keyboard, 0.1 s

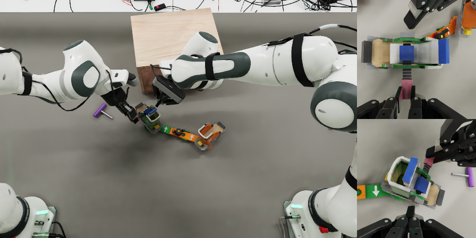R -65 932 472, -49 84 -25, -81 -32 50, 2. L -157 921 397, 42 85 -32, 62 -52 -58, 17. Camera 1028, 2 92 40, 100 -2 0

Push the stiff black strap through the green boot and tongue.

R> a1 r1 s1 L> x17
